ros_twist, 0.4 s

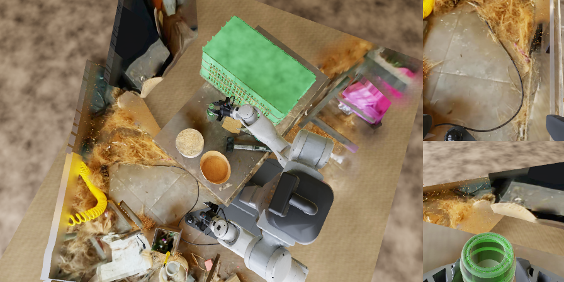R 454 -345 214, 86 2 -51, 3 -100 0, 31. L 261 202 184, 58 -9 -81, -15 -99 0, 82. Camera 261 77 1559, 8 -18 -98, -91 -42 0

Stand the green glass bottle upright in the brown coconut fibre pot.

right_twist: {linear: {x: -0.016, y: 0.029, z: 0.202}, angular: {x: 0.02, y: 0.02, z: 0.49}}
right_gripper: {position: 0.000}
left_twist: {linear: {x: 0.000, y: 0.000, z: 0.000}, angular: {x: 0.00, y: 0.00, z: 0.00}}
left_gripper: {position: 0.082}
